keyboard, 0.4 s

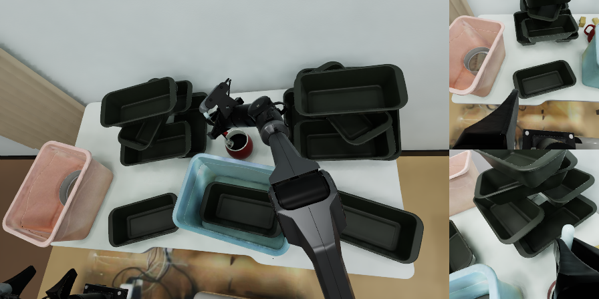R -223 683 384, -77 55 32, 51 23 83, 10. L -530 534 -26, 2 65 76, 100 3 -6, 100. Camera 880, -24 90 37, 97 26 0

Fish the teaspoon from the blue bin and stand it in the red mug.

R> d4 f11 w9 e1 j2 x10
